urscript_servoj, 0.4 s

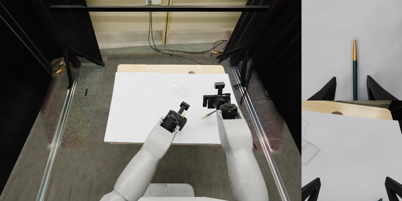R joints 5 -8 -1 97 -1 -40 1, 602 -289 108, 78 -7 -62, 0 -99 11, 89. L joints 0 3 -33 -89 -5 50 9, 500 -101 38, 48 -39 -79, -63 -78 0, 41. Torso joints -275. Camera 160 62 819, 51 0 -86, 0 -100 0
servoj([0.0877, -0.1372, -0.0164, 1.6962, -0.0137, -0.7068, 0.0113]) # right
rq_move(2) # right
servoj([0.0051, 0.0527, -0.5750, -1.5610, -0.0854, 0.8727, 0.1633]) # left
rq_move(139) # left
set_torso([-0.275])

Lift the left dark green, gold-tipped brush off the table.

servoj([-0.0085, 0.0477, -0.5759, -1.5543, -0.0905, 0.8525, 0.1471]) # left
rq_move(141) # left
